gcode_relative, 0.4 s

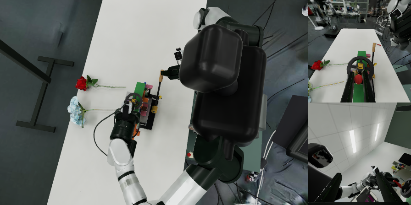R 194 -107 405, 61 37 70, 73 7 -68, 79. L 345 71 314, 4 -87 -49, -100 -5 0, 17. Camera 198 234 1250, 5 -22 -97, -98 -22 0

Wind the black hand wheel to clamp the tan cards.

T1 G91 G1 X0.0 Y0.0 Z0.0 A0.0 B0.0 C0.0 S79.4
T2 G91 G1 X11.3 Y-4.5 Z-0.6 A0.0 B0.0 C0.0 S9.5
